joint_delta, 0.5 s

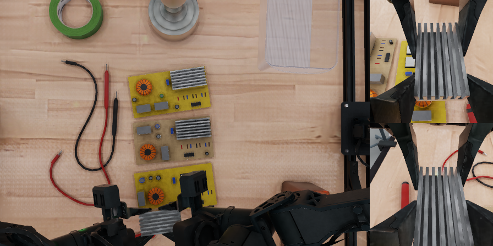R joints 26 104 62 4 14 10, -176 2 135, -12 80 -58, 99 14 -1, 44. L joints -35 102 65 -12 -30 -32, -182 43 130, 10 -75 -65, -99 -13 -1, 44. Camera -4 -11 704, 3 -4 -100, 1 -100 4

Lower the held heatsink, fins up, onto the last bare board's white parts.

R475459326648482480456 L579572496597556562456
